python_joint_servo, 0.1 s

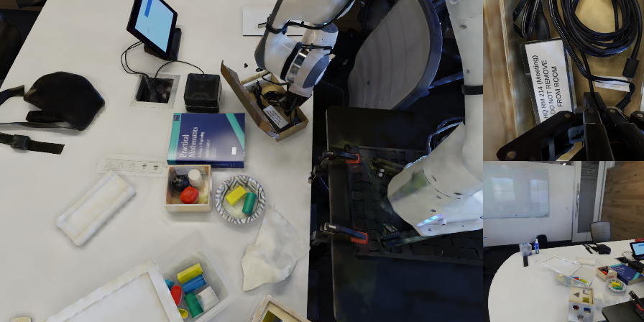R joints -38 46 -6 -127 76 167 120, 294 -348 43, 15 6 -99, -84 -52 -16, 3. Camera 407 298 914, 3 -45 -89, -100 -7 0
arm.servo_j([-0.665, 0.799, -0.102, -2.219, 1.321, 2.923, 2.099])
arm.gripper.move(0.003)

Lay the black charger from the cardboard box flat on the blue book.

arm.servo_j([-0.640, 0.726, -0.146, -2.286, 1.255, 2.875, 2.169])
arm.gripper.move(0.002)
